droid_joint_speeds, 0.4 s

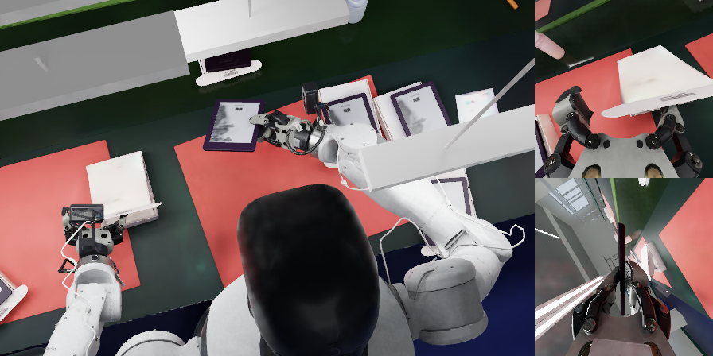R joints -69 -54 57 -106 56 29 7, 464 -31 187, 58 76 -31, -48 1 -87, 9. L joints 122 -28 -85 -119 48 23 -6, 376 361 110, 87 -5 -50, -18 -96 -22, 120. Camera 41 49 1586, 20 -5 -98, -26 -97 0

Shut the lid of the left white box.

[0.00, 0.00, 0.00, 0.00, 0.00, 0.00, 0.00, 1.00, -0.01, 0.16, -0.27, -0.15, -0.19, -0.01, -0.25, 0.00]
